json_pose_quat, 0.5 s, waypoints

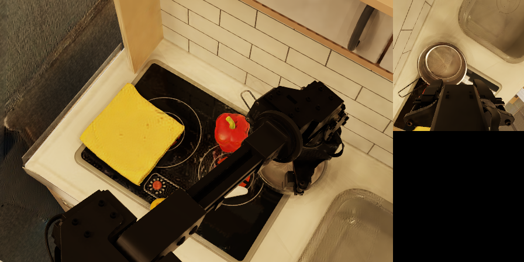R 369 -75 91, -1 1 -100, -85 -52 0, 46. Camera 96 -113 765, 34 22 -92, 54 -84 0
{"arm": {"position": [0.369, -0.075, 0.091], "rotation": [0.002, -0.873, 0.489, 0.007], "gripper": 0.046}}

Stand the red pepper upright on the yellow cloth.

{"arm": {"position": [0.386, 0.018, 0.097], "rotation": [0.005, -0.831, 0.557, -0.002], "gripper": 0.056}}
